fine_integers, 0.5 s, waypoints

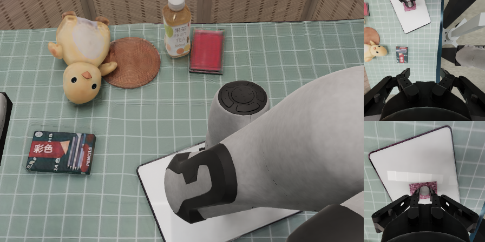R 434 -98 28, -1 1 -100, -100 -9 1, 26. L 327 255 310, 0 -1 -100, -100 -1 0, 85. Camera 103 -13 867, 50 0 -87, -1 -100 0
43391,-9816,2776,-23163,21210,227,2600,32745,25455,31019,22273,-22053,179,8490

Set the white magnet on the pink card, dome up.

43594,-9414,2776,-23093,21310,408,1420,32744,25455,31016,22272,-22053,178,8491
